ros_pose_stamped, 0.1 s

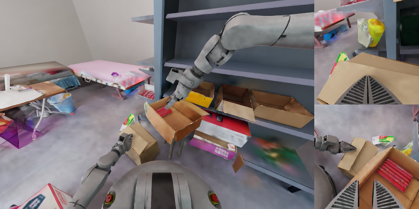R 500 -39 653, 25 42 -87, 94 -32 12, 29. L 543 234 310, 88 -14 -46, -24 -95 -18, 0. Base. Camera 38 24 987, 81 0 -58, 0 -100 0
right_pose: {position: {x: 0.4996, y: -0.0386, z: 0.6534}, orientation: {x: -0.777, y: -0.576, z: -0.234, w: 0.095}}
right_gripper: {position: 0.0291}
left_pose: {position: {x: 0.5429, y: 0.2338, z: 0.3096}, orientation: {x: -0.841, y: 0.153, z: -0.518, w: 0.013}}
left_gripper: {position: 0.0000}
base: {forward: 0.0000, left: 0.0000, turn_left: 0.000}

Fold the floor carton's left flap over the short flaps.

right_pose: {position: {x: 0.4995, y: -0.0386, z: 0.6535}, orientation: {x: -0.777, y: -0.576, z: -0.234, w: 0.095}}
right_gripper: {position: 0.0303}
left_pose: {position: {x: 0.5507, y: 0.2250, z: 0.2921}, orientation: {x: -0.841, y: 0.153, z: -0.519, w: 0.015}}
